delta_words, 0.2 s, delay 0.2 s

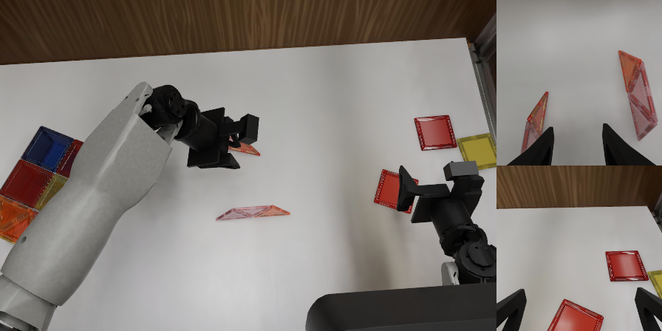R 321 852 323, -9 39 92, 100 3 9, 89. L -26 881 364, 55 84 -4, -9 1 -100, 41. Camera 1002, 0 93 36, 100 0 0

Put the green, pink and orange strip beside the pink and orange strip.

L left 20 down 6 away 68 tipaway 3 cw 7 tipleft 13 open 1
